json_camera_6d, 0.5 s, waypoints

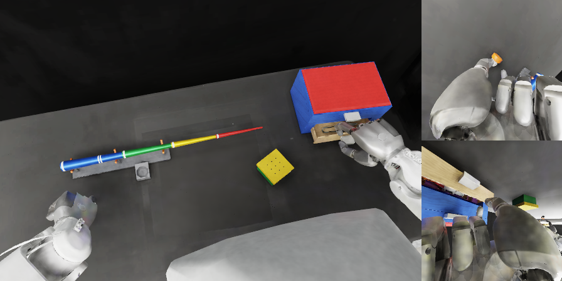R 359 -7 867, -28 -4 96, 15 99 9, 15, tips -38 -83 195, -35 -102 193, -19 -77 100, 0 -79 94, 19 -84 81. L -339 199 808, -49 32 81, 5 -92 40, 34, tips -45 77 197, -42 118 197, -17 76 101, 2 78 95, 22 81 85. Camera 875, 0 -39 -92
{"right": {"position": [0.359, -0.007, 0.867], "rotation": [0.949, -0.165, 0.270, 0.147, 0.985, 0.085], "gripper": 0.015, "thumb": [-0.038, -0.083, 0.195], "index": [-0.035, -0.102, 0.193], "middle": [-0.019, -0.077, 0.100], "ring": [0.000, -0.079, 0.094], "little": [0.019, -0.084, 0.081]}, "left": {"position": [-0.339, 0.199, 0.808], "rotation": [-0.870, -0.233, -0.434, 0.048, -0.917, 0.396], "gripper": 0.034, "thumb": [-0.045, 0.077, 0.197], "index": [-0.042, 0.118, 0.197], "middle": [-0.017, 0.076, 0.101], "ring": [0.002, 0.078, 0.095], "little": [0.022, 0.081, 0.085]}}

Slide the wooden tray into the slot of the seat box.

{"right": {"position": [0.346, -0.009, 0.894], "rotation": [0.948, -0.168, 0.271, 0.150, 0.985, 0.084], "gripper": 0.017, "thumb": [-0.038, -0.083, 0.195], "index": [-0.035, -0.102, 0.193], "middle": [-0.019, -0.077, 0.100], "ring": [0.000, -0.079, 0.094], "little": [0.019, -0.084, 0.081]}, "left": {"position": [-0.339, 0.199, 0.808], "rotation": [-0.870, -0.234, -0.434, 0.049, -0.917, 0.396], "gripper": 0.036, "thumb": [-0.045, 0.077, 0.197], "index": [-0.042, 0.117, 0.197], "middle": [-0.017, 0.076, 0.101], "ring": [0.002, 0.078, 0.095], "little": [0.022, 0.081, 0.085]}}
